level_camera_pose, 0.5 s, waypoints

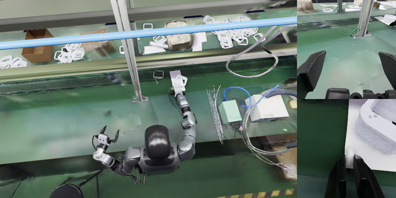R 195 1097 472, -13 67 73, 97 -4 22, 9. L -246 956 146, 30 24 92, 95 -5 -30, 82. Camera 1108, -1 94 34, 100 1 0
R549774368487567573597496522009 L439739286530524592595495470082

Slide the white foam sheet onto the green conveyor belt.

R549774370490566574598493520000
